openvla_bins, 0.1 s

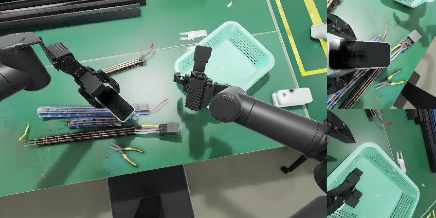R 123 -134 700, 8 -36 93, 99 17 -2, 98. L -214 -41 675, 29 44 85, -67 73 -15, 78. Camera 808, 0 -20 -98

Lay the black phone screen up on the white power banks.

114 136 123 129 124 117 231 128 128 128 128 128 128 85
